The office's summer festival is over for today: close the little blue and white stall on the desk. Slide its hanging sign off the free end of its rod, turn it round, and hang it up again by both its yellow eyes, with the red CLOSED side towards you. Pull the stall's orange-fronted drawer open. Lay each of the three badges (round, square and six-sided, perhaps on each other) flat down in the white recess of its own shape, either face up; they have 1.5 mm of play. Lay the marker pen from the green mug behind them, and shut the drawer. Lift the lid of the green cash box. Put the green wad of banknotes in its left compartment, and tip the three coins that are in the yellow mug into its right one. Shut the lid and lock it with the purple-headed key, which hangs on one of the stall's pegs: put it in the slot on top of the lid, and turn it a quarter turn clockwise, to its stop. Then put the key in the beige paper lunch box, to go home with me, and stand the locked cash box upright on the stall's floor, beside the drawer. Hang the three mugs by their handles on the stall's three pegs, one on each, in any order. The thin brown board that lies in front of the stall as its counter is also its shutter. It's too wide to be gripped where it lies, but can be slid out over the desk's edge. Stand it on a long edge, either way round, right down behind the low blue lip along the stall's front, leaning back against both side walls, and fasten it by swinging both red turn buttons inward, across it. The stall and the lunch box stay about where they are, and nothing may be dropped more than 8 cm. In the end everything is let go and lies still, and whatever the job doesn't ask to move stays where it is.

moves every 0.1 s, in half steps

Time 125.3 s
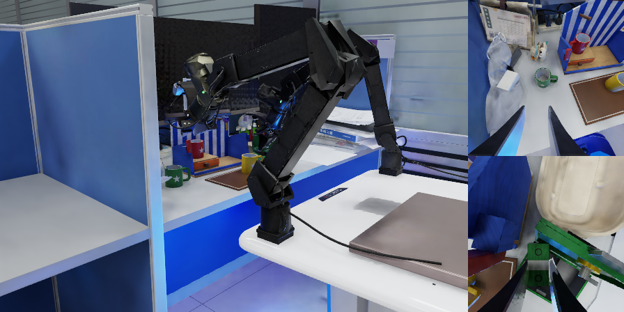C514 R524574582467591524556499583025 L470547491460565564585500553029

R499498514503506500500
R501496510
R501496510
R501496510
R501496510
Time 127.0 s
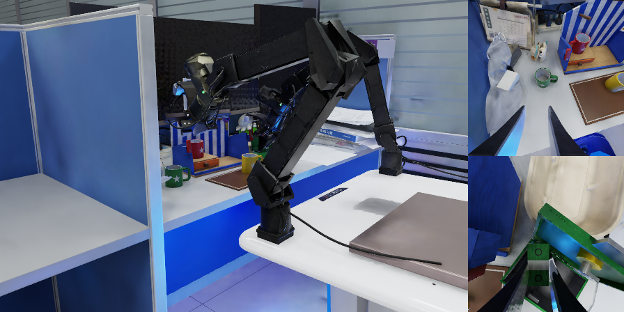C514 R524576586466589529560497580025 L470547491460565564585500553029

R505524490
R506524492495496497500
R508522491493496495500
R509522489493498495500
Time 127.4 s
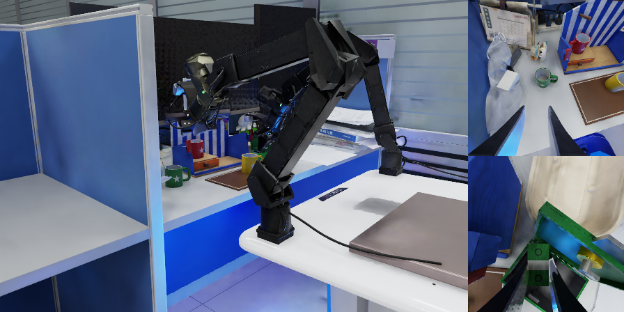C514 R523576586465589530560497580025 L470547491460565564585500553029

R509524489493498495500
R509524489493498495500
R509522489493496495500
R509522489493496495500
R509524489493496495500
R509524489493498495500
R509522489493498495500
R509522489495498494500
R511524488495496494500
R511522488495496494500
R509522489495498494514 L519512521508510500537
R511524488495498494505 L536526543518520502537
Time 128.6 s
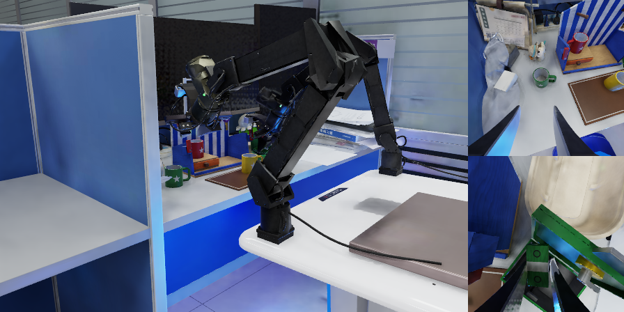C514 R524576586465589529560497580029 L471548492460565565586500552041

R509518489495498497500 L538524546520522504524
R506508492 L537516550522522504505
R505508490495498497500 L539518556524524506500
R505508490495498497500 L537518550521522503500
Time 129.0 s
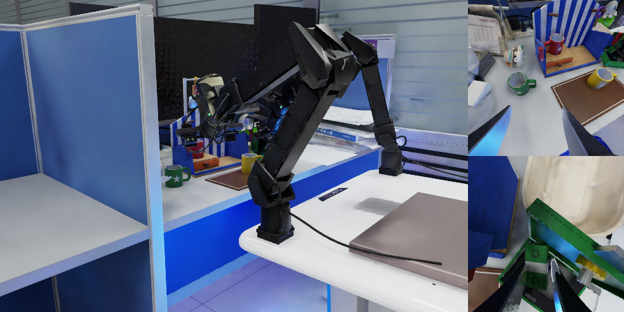C514 R524577586466589529560497580031 L479555501470557577592497538065

R506490489495498497500 L537516550522522504500
R509474486495498497500 L541518555525524504500
R512468489 L537516548522522504500
R520452504505492506500 L538512549524522506500
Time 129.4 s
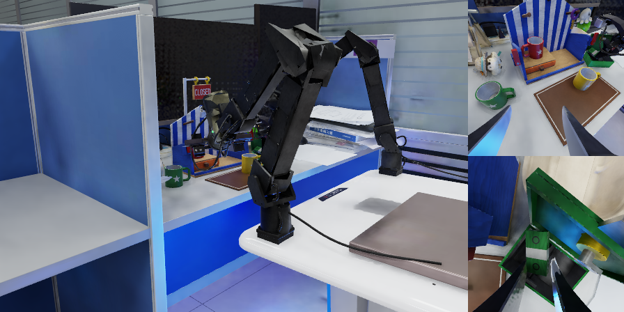C514 R528576583469592524558498581031 L487561511482546587597494523065

R523438514508486515500 L541516555527526506500
R522442518508484515500 L540514548524524506500
R527452521509480516500 L538508549527524506500
R538456522509474519500 L542512553527524506500
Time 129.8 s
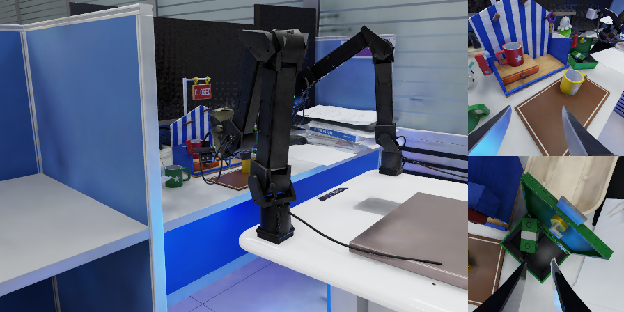C514 R535570585461590521550501587031 L494567520495535594600494508065

R531458523509476519500 L540512545522522504500
R527456524510474520500 L540508545525524504500
R534458523510472520500 L544512549527526506500
R533460522510476518500 L541510544524522506500
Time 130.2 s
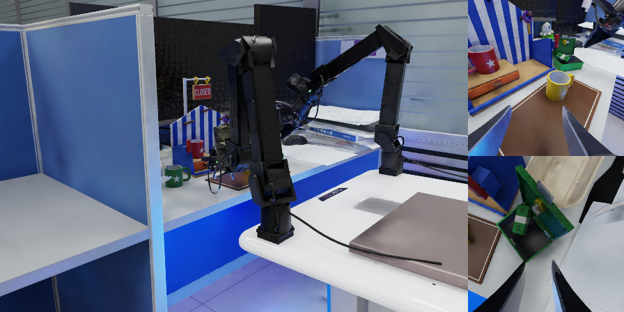C514 R544565589451586516537504593031 L501573529508524597600496493065

R533458522512474519500 L543508545527522506500
R538458522512470519500 L544514549528526504500
R536462522510474518500 L542514541522524504500
R540462518509470516500 L524500518515514502500
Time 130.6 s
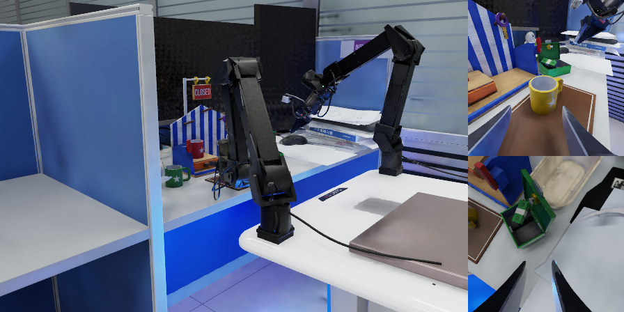C514 R553560592441580509522505597031 L508577537521512597598500479065

R551460519510466518500 L511492503507506502500
R537466515510474515500 L504494499
R536462516512472516500 L504496499
R547456520510468518500 L501496499
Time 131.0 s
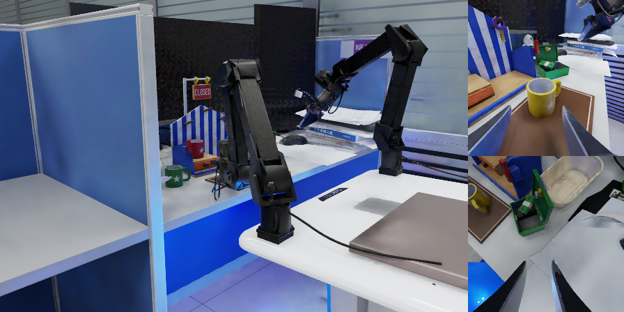C514 R562556595433574501507505600031 L508576538522510597598501478065

R537464518509474513500 L501496499
R535470509509474513500 L501498499
R538468512510474515500
R540468515509474513500
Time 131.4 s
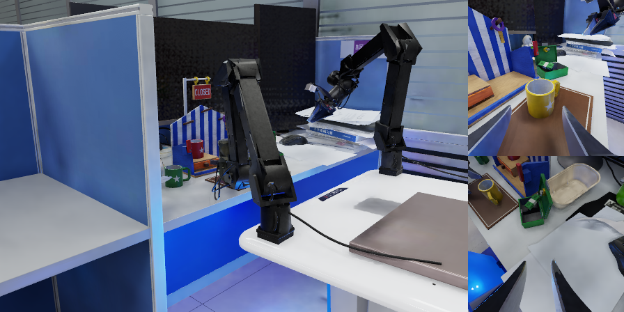C514 R571552598428569492493503600031 L509576537522510597597501477065

R521476505506480510500
R517480504506484510500
R517478507508486509500
R518478508507486507500
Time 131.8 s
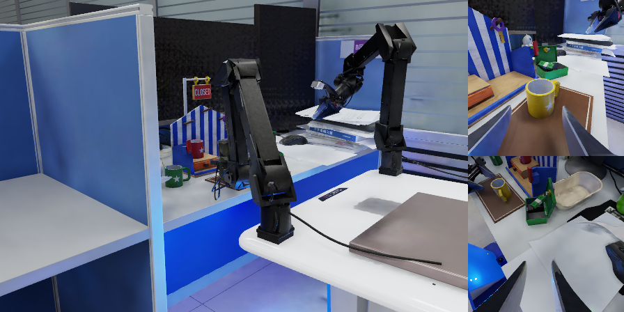C514 R575549599426566487483501599031 L509576537522510597597501477065

R514480506507488507500
R512484505505490506500
R511482506505490506500
R511484506505492506500
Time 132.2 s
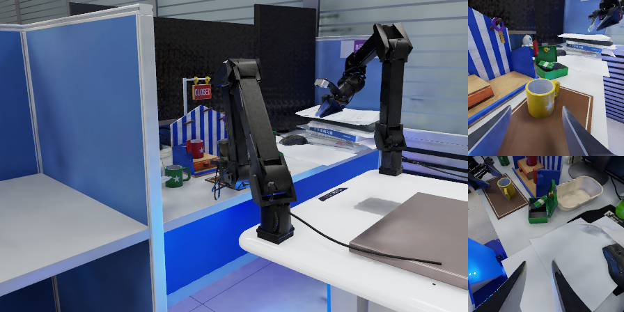C514 R578548601425564483478500598031 L509576537522510597597501477065

R511484503505492506500
R508486503504494504500
R503486503504496504500
R499490501
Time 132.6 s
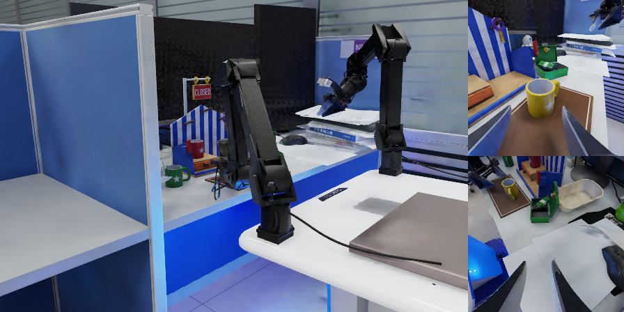C514 R579547601424562481475499597031 L509576537522510597597501477065

R497490503
R497490503
R497490503
R499492501
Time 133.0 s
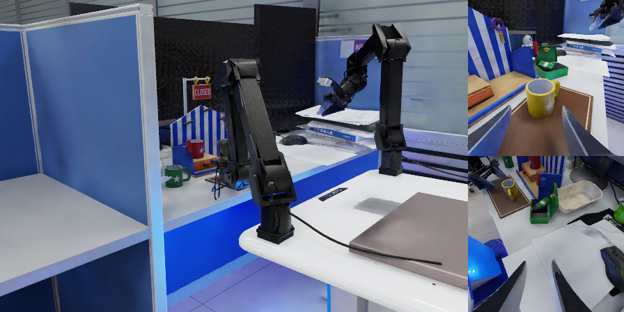C514 R579547601424562482475498597031 L509576537522510597597501477065

R499494501
hold
hold
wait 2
L507502520
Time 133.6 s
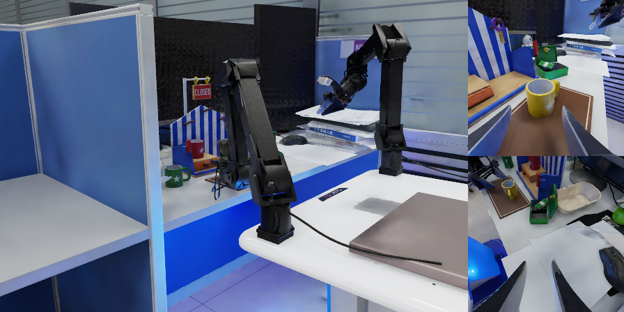C514 R579546601424562482475497597030 L509576538523510597597501477065

L512502535
L512506532
L507512526
L504510526
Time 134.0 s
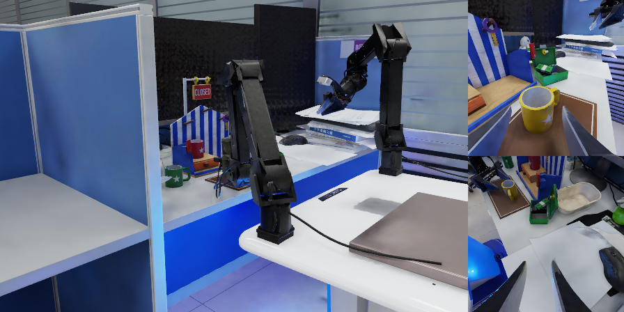C514 R579546601424562482475497597030 L511576544523509597597502476065

L503508524
L500508516
L501510513
L502508514
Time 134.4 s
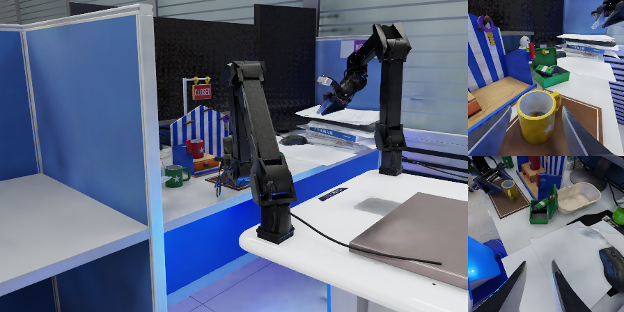C514 R579546601424562482475497597030 L512576547523509597597502476065

L503508516
L502508514
L502508514
L500506508
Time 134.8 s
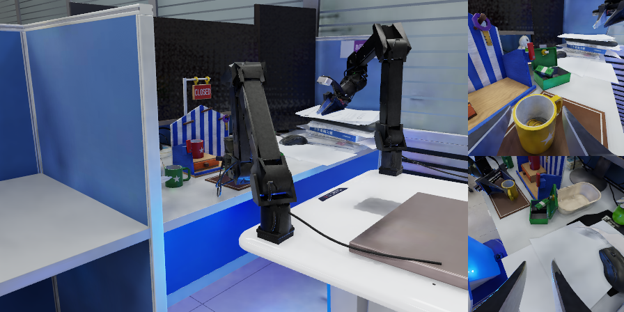C514 R579546601424562482475497597030 L512576549523509597597502476065

L498506504
L499506501
L499506501
L499506501
L499506501
